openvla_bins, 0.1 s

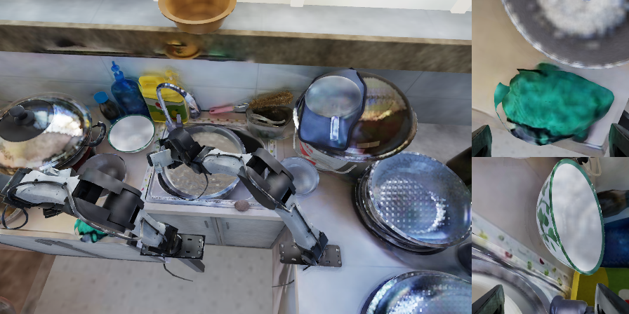R -275 -26 936, -78 -12 62, -19 -90 -40, 62. L -507 150 812, -5 29 96, 96 -25 13, 80. Camera 916, 0 -49 -87

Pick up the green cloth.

126 128 130 129 128 126 159 128 129 128 127 128 128 205
